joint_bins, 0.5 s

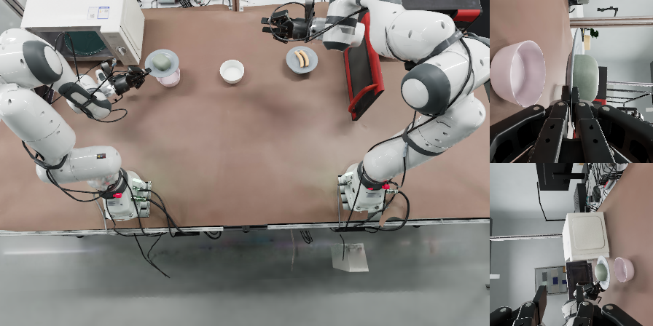R joints 20 2 5 -130 116 129 -48, 530 -106 356, 32 93 -17, -5 -16 -99, 36. L joints 6 17 6 -149 -112 105 76, 505 413 135, 60 -78 -19, 11 -15 98, 4. Camera -267 -14 1202, 29 0 -96, -3 -100 -1

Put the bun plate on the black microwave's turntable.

128 128 128 128 128 128 128 104 125 120 121 127 125 134 122 1
